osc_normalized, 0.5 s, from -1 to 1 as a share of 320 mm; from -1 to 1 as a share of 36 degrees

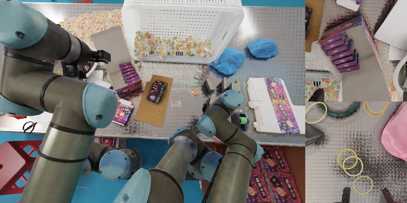R 242 -248 60, 1 0 -100, -98 -18 -1, 36. L 372 269 417, 46 1 -89, -2 100 0, 88. Camera 34 38 852, 37 2 -93, 1 -100 -2

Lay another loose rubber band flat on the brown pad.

[0.002, -0.001, -0.122, 0.001, 0.003, -0.002, 0.15, 0.000, 0.000, 0.000, 0.000, 0.000, 0.000, -1.00]
